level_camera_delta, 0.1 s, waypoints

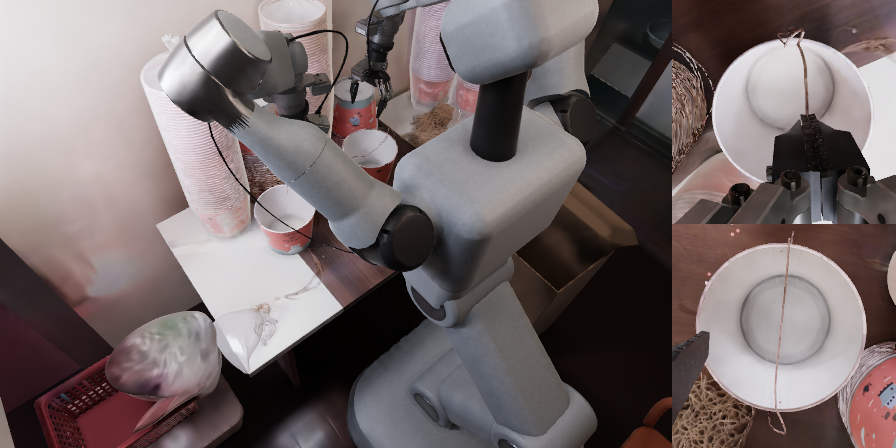R 73 815 1007, -17 97 -19, -73 1 68, 91. L -96 812 784, 1 100 -1, 29 -1 -96, 0. Camera 1088, -1 80 60, 100 1 0

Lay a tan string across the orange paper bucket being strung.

R500500500500500500499 L491501499501501501499
